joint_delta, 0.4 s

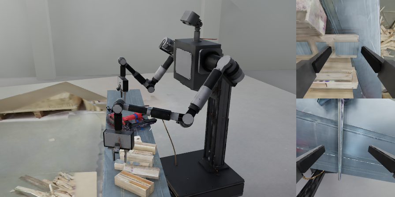R joints 121 -75 -83 -105 15 135 -3, 403 -416 93, 3 1 -100, 0 -100 -1, 82. L joints -134 -77 126 -67 -33 100 -83, 646 394 49, 0 0 -100, 84 -55 0, 56. Camera 955 1676 872, -32 -88 -34, -94 34 0

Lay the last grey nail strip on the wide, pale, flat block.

R504499499501499501500499 L469488498457489567464499
